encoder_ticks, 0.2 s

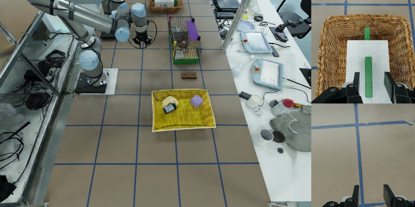R joints 96 -104 132 -121 -80 -81, 333 -155 162, 1 18 -98, 100 -5 0, 40. L joints -40 -97 -120 -34 68 46, 517 644 171, 46 0 -89, 1 -100 1, 40. Camera 428 -1120 979, 0 50 -87, 100 0 0
3142,866,3548,671,1135,1128,40,1595,942,684,1659,2827,2577,40

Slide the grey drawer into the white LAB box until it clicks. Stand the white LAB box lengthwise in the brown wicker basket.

3142,866,3548,671,1135,1128,40,1596,967,705,1615,2827,2579,40
